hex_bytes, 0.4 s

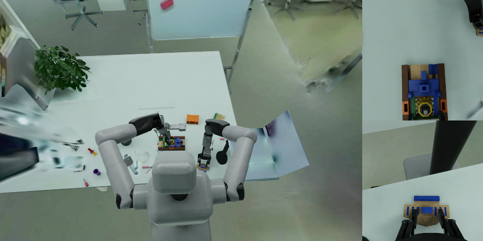R 149 1319 445, -13 71 -69, -98 0 19, 38. L -78 1273 606, 25 97 0, -1 0 -100, 49. Camera 1345, 0 86 52, 100 0 0

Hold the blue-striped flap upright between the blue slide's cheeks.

8048008247DC809800FFF8008008008008008004A4
